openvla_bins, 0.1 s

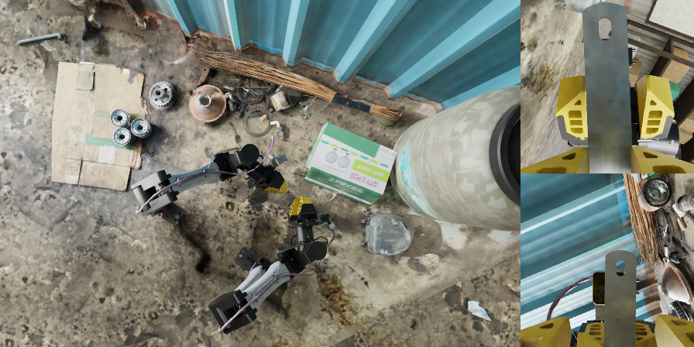R 134 90 1269, -9 -98 19, -32 21 92, 45. L 72 54 1260, 79 59 14, 33 -23 -92, 21. Camera 1467, 0 -5 -100

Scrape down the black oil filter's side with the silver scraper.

128 128 128 128 128 128 123 128 128 128 128 128 128 0
